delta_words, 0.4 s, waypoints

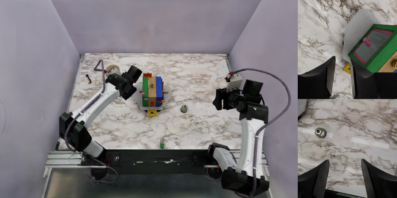R 360 710 398, -17 67 72, 97 -1 23, 60. L -105 764 472, -17 83 53, 71 -27 65, 26. Camera 951, 1 87 50, 100 -1 0

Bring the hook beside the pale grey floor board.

R right 0 open 1 L left 125 up 29 away 77 tipnear 6 cw 5 tipleft 7 open 1
